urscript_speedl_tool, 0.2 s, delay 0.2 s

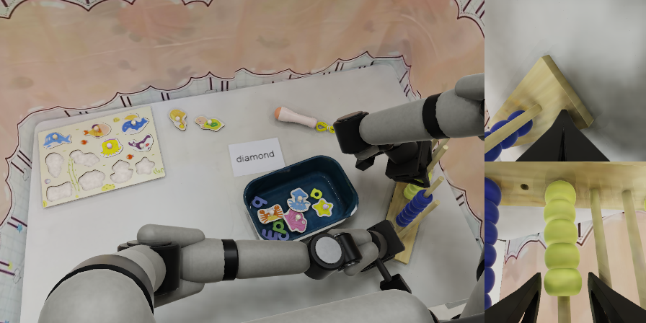R 382 767 372, 70 68 -24, 33 -1 94, 41. L 302 851 246, 55 80 22, -75 60 -28, 0. Camera 871, 0 88 47, 100 0 0

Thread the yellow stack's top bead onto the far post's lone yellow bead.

speedl(in_tool([-0.013, 0.004, 0.003, 0.00, -0.02, 0.06]), a=5) # right
rq_move(255) # right
speedl(in_tool([0.000, 0.000, 0.000, 0.00, 0.00, 0.00]), a=5) # left
rq_move(255) # left
